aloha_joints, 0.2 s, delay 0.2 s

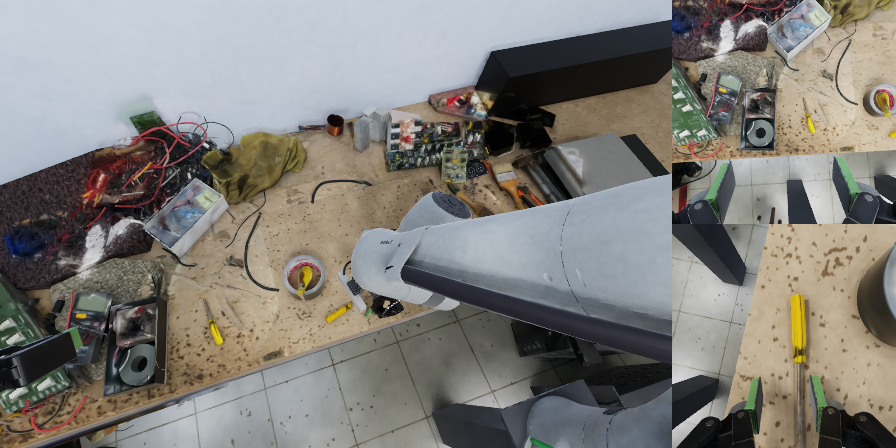R joints 42 17 -7 -142 63 152 -128, 364 -34 26, -12 40 -91, 97 26 -2, 45. L joints 5 -62 7 -160 1 126 10, 353 388 389, 47 -1 -88, 0 -100 1, 88. Camera 214 77 775, 43 -13 -89, -30 -96 0
[0.083, -1.076, 0.115, -2.795, 0.019, 2.197, 0.174, 1.00, 0.729, 0.291, -0.126, -2.476, 1.108, 2.647, -2.230, 0.52]

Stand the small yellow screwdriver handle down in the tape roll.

[0.083, -1.076, 0.115, -2.795, 0.019, 2.197, 0.174, 1.00, 0.718, 0.331, -0.113, -2.437, 1.134, 2.662, -2.252, 0.52]
